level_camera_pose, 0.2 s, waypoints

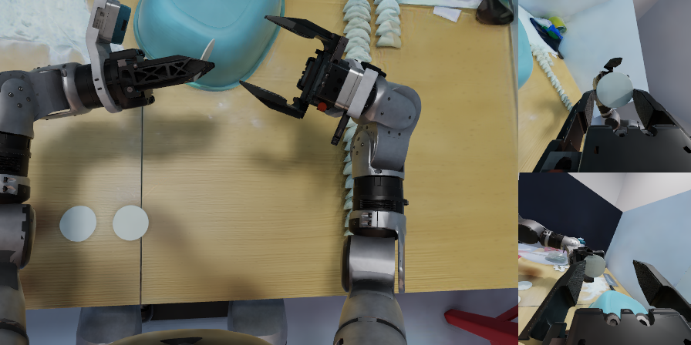R 75 473 186, -93 -29 23, 33 -36 87, 65. L 12 504 186, 96 -23 16, -16 -93 -34, 51. Camera 703, 15 98 13, 99 -15 0
R519618296407471523533464587065 L503626296596477516484407466051

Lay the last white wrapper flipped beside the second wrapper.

R522618295407470523533464587066 L503629294598484513491409460050
